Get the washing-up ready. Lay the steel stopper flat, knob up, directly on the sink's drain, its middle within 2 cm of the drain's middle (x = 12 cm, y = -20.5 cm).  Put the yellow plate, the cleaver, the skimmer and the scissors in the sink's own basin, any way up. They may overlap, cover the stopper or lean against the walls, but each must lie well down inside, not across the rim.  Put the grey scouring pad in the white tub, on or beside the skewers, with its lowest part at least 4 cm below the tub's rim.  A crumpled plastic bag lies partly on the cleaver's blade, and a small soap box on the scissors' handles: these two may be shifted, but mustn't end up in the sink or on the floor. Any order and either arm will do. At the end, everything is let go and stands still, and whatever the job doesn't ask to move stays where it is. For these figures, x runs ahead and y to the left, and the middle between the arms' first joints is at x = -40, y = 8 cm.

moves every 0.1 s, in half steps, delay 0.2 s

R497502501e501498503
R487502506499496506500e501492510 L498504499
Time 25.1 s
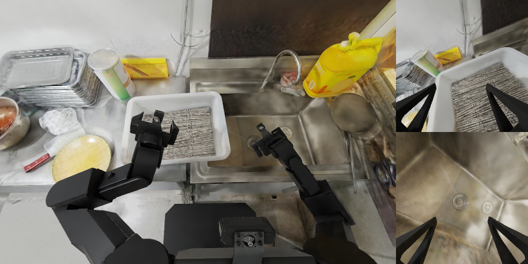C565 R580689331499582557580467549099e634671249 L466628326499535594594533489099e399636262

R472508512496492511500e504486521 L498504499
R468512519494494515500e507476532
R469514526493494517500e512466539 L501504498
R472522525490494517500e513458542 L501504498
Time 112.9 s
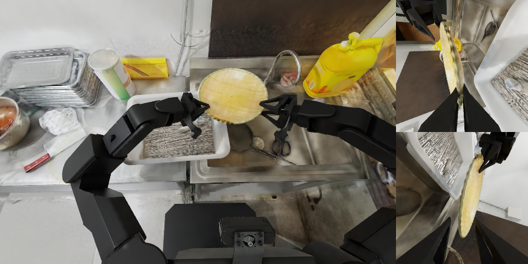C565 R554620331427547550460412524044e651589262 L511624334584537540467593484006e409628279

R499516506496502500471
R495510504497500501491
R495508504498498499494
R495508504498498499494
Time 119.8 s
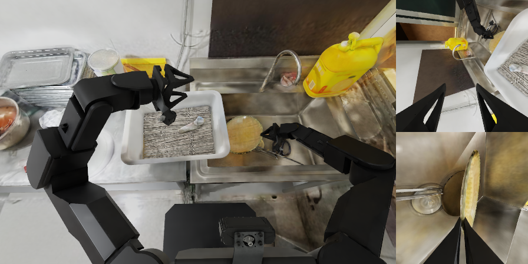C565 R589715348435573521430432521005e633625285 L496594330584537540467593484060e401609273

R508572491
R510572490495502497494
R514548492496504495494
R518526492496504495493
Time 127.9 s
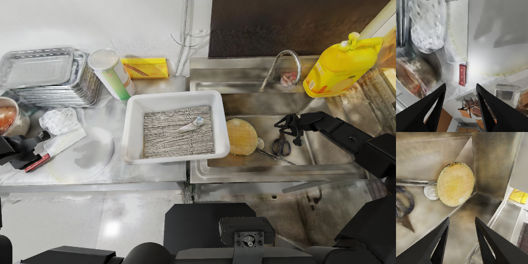C565 R598686345436575519428434522049e646606273 L342659303471592526561538430060e384596226

hold
L495516504485502503494
L486532504471502506494
L478538510464502511500
L477546500462502510500
L469548494461498512500
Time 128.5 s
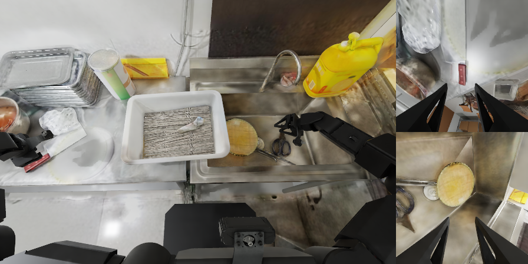C565 R598686345436575519428434522049e646606273 L341662304469594516558532425054e385595234

L468546491461498512500
L472544496465500512500
L479538497472498509500
L479534488476496509500
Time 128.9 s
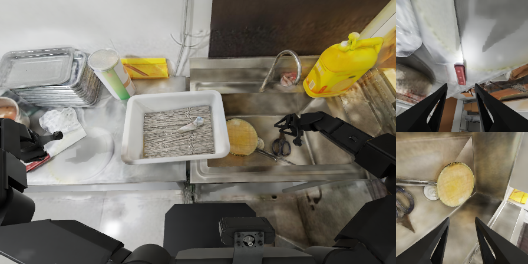C565 R598686345436575519428434522049e646606273 L337670305463593493554516418054e392595255

L482520487484496507500e522532542
L485518489491498504500
L499528502
L498524499
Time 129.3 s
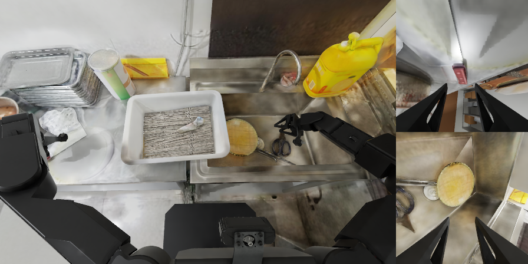C565 R598686345436575519428434522049e646606273 L334674305458589481553507416054e399600268

L499522497494500503500
L496522495494500503500
L494524494494500503500
L495518493494500503500
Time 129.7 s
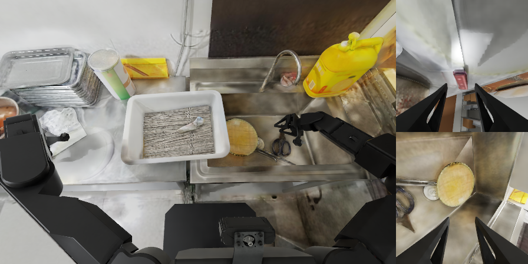C565 R598686345436575519428434522049e646606273 L334677306459589481555507417054e400602271

L496512491
L496508491
L496508491
L498508492
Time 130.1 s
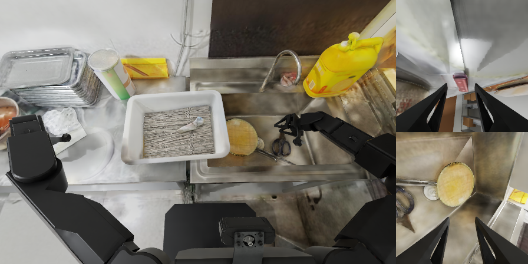C565 R598686345436575519428434522049e646606273 L334679306459589480554507416054e402604273

L498508492
L500510493
L499510495
L499510495
L498508492
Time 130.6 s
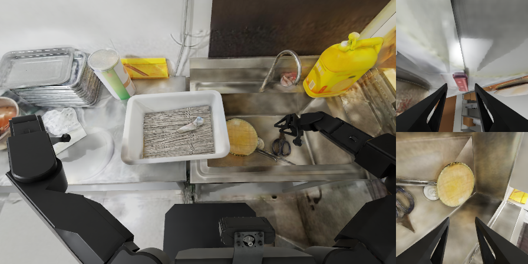C565 R598686345436575519428434522049e646606273 L333679306459589480554507416054e402604273

L500508493
L501510494
L502510497
L502510497
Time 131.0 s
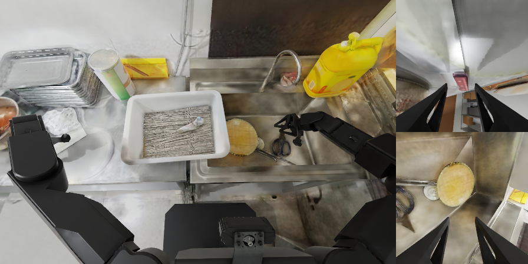C565 R598686345436575519428434522049e646606273 L333679305458588479554507416054e402605274

L501510494
L501510494
L502522492
L504536493
L507540492
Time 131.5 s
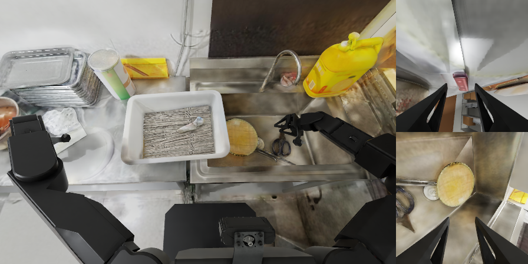C565 R598686345436575519428434522049e646606273 L333679306458588480554507416054e402605274

L505530491
L504522498
L504524498
L504520498498498499460
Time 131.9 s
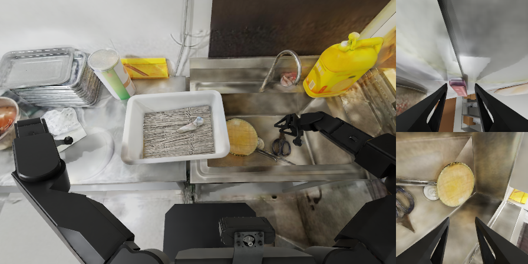C565 R598686345436575519428434522049e646606273 L333683305457588479554506416054e402607274

L504514498498498499460
L502510497498500499461
L501512494498500499470
L501512494497500501470
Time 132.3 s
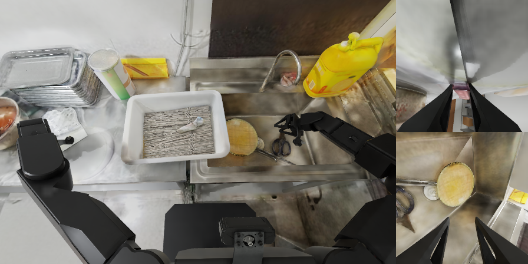C565 R598686345436575519428434522049e646606273 L333685305458588480555507417031e403609275

L502512492496500500470
L507496488
L509480484e463470449
L523482481501502494490e445464420
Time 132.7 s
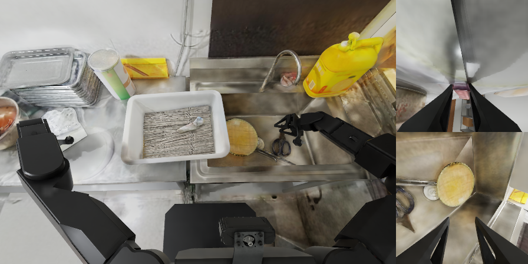C565 R598686345436575519428434522049e646606273 L333684305457588479555507417031e402608274

L524486482507502495490
L529476482507506495490
L534468489516504493490
L532446504525506496490
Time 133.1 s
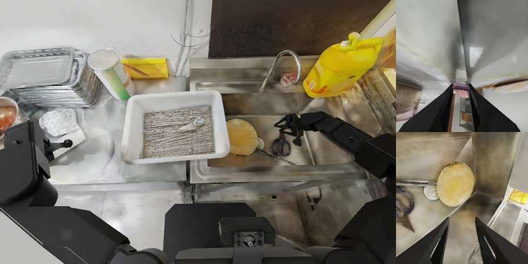C565 R598686345436575519428434522049e646606273 L335681299457587477556506417030e394603261

L529434510530506496490
L529426514534508497490
L530426515534508497490
L531424513534506497490
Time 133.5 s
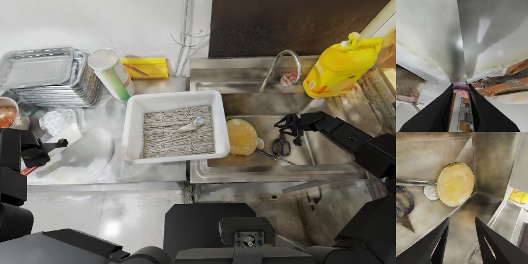C565 R598686345436575519428434522049e646606273 L340670298459591491556517419029e386599241

L529422514534506497490
L521450512522506499490
L511478509509504501490
L508496507
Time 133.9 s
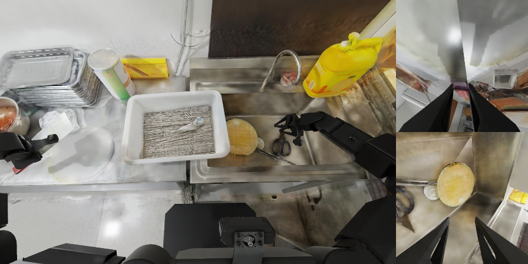C565 R598686345436575519428434522049e646606273 L344657299461591511555533423029e383598227

L505496507
L505496507
L505496507
L505496507
L505496507
L505496507
L505496507
L505496507
L504496505
hold
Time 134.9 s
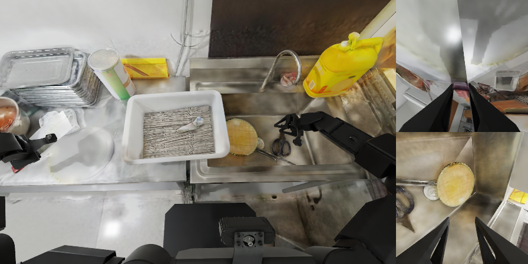C565 R598686345436575519428434522049e646606273 L345656299461591513554534423029e383598225

hold
hold
hold
R491494499497502505511 L520488518506504497490
R483488502494506510511 L541476537510508494490
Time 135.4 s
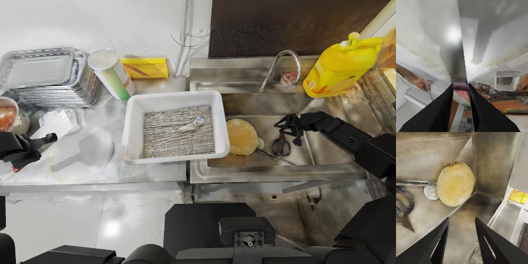C565 R598686345436575519428434522049e646606273 L345656299461591513553534423029e383598225

R474484501495506513506 L552464550513512494490
R479492500498502508500 L534474538508510498490
R479494497496500507500 L535476532508508498490
R476492498492504509500 L542474531510508494490
